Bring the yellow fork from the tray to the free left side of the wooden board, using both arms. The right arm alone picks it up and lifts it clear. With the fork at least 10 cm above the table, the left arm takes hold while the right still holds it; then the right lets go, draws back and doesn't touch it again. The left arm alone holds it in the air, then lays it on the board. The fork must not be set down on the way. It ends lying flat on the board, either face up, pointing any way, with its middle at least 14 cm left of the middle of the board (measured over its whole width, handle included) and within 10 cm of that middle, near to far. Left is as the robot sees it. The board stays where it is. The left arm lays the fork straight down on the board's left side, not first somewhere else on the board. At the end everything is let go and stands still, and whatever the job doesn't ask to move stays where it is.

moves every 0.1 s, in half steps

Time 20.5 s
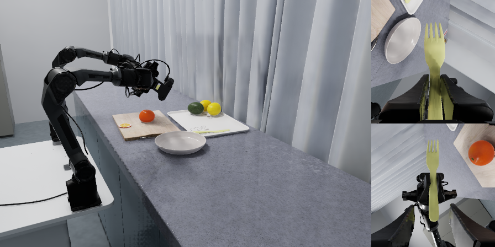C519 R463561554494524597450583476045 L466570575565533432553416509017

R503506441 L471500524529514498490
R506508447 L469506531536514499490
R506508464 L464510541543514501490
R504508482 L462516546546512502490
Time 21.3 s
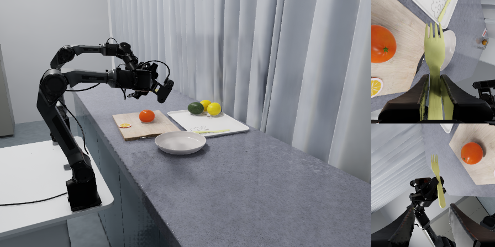C519 R464561546494525597450583475045 L455577588552565444553424462017

R504504500 L477536570549500505490
L478538572551498504490
L476540573551498504490
L476542573553500506490
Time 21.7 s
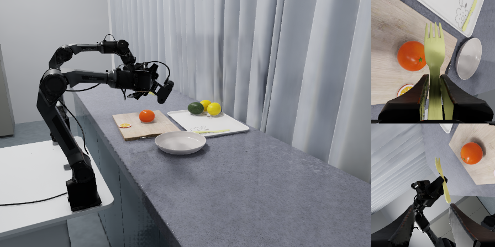C519 R464561546494525597449582476045 L450582598548579461555439443017

L474546574553502506490
L473550570554504507490
L476548567553508506490
L483544568556508502490
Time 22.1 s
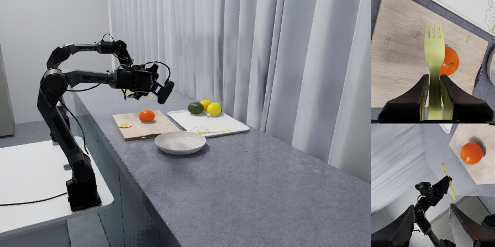C519 R464562546494525597448582476045 L443589606540589480556458428017

L489542566558512500490
L493538562554514497490
L500526551543512495490
L504522545540512493490
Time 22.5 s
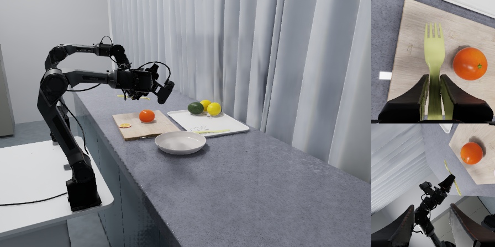C519 R464562546494525597448582476045 L440594611537593495551475417017

L505520543538514494490
L505520543538514494490
L508514540534512494490
L510512537533514492490
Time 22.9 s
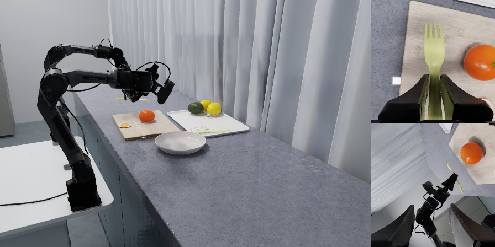C519 R464562546494525597448582476045 L439598613536593503546485412017

L511512536533516492490
L511512534535518491490
L511512534535518491490
L512506532531514491490
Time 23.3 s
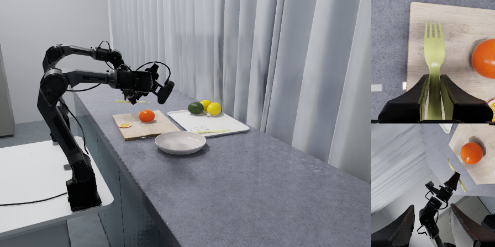C519 R464562546494525597448582476045 L438600614537592509539493408017

L516500530524510491490
L518496530520508490490
L517494528518506491490
L517496528518506491490
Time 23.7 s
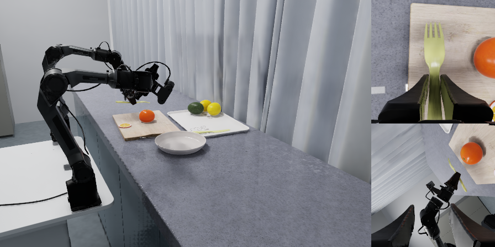C519 R464562546494525597448582476045 L438601614538592511538495408017

L515496529517506494490
L514496525515504494490
L509496518511504496490
L507498512507502497490
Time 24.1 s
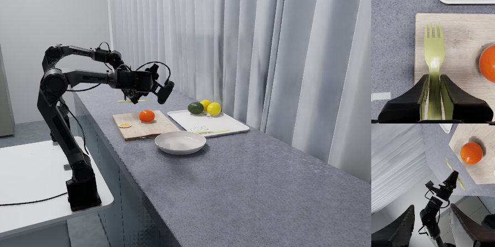C519 R464562546494525597448582476045 L440600617541590516536500407017

L502500506
hold
hold
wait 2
L502520512499500498490
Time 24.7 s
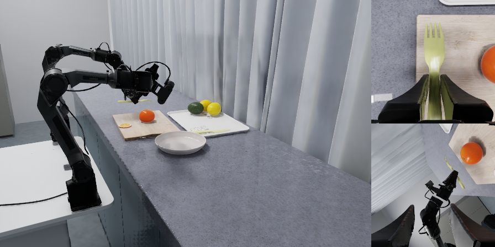C519 R464562546494525597448582476045 L440600618541590516535501406017

L504538522500500496490
L503534520
L504536516
L505536509499500498490
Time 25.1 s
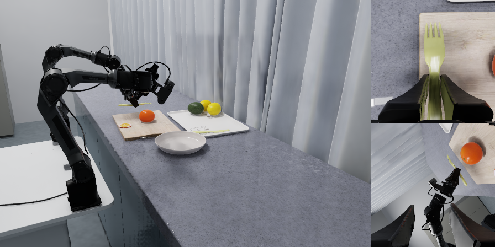C519 R464562546494525597448582476045 L440606620543589517534501406017

L505540507
L504538505499498498490
L502526506
L502522506
